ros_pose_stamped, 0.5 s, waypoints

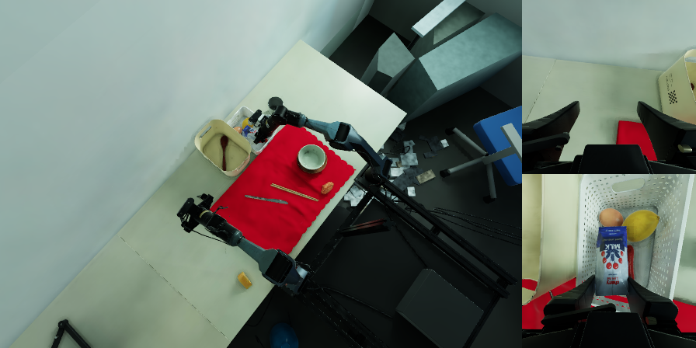R 523 -86 91, 24 30 -93, 8 -96 -29, 47. L 505 363 202, 66 9 -74, 13 -99 -1, 100. Camera 195 311 1376, 16 -20 -97, -77 -64 1
right_pose: {position: {x: 0.5225, y: -0.0855, z: 0.0914}, orientation: {x: -0.981, y: -0.020, z: -0.124, w: 0.149}}
right_gripper: {position: 0.0472}
left_pose: {position: {x: 0.5046, y: 0.3630, z: 0.2019}, orientation: {x: -0.932, y: -0.058, z: -0.356, w: 0.025}}
left_gripper: {position: 0.0996}

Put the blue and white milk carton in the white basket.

right_pose: {position: {x: 0.5230, y: -0.0799, z: 0.0674}, orientation: {x: -0.983, y: -0.020, z: -0.112, w: 0.144}}
right_gripper: {position: 0.0036}
left_pose: {position: {x: 0.5044, y: 0.3629, z: 0.2011}, orientation: {x: -0.932, y: -0.055, z: -0.356, w: 0.026}}
